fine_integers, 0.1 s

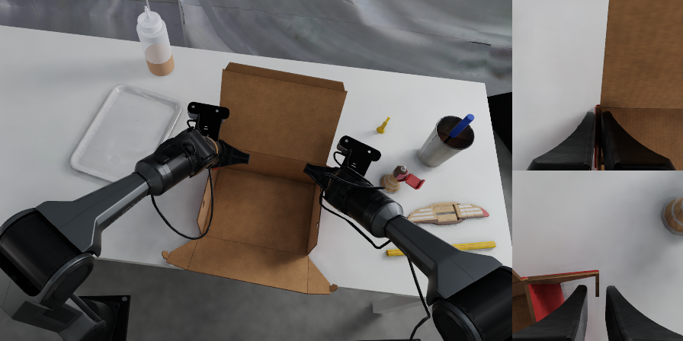R 345 -158 92, 45 -15 -88, -34 -94 -1, 13. L 369 123 106, 47 -3 -88, -4 -100 1, 5. Camera -2 14 851, 42 2 -91, 14 -99 5
34517,-15771,9191,29326,-5116,7458,1338,36935,12251,10642,30319,-623,7542,483

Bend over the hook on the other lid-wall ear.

34473,-16007,9234,29190,-5196,7315,1307,36940,12263,10646,30320,-630,7541,14
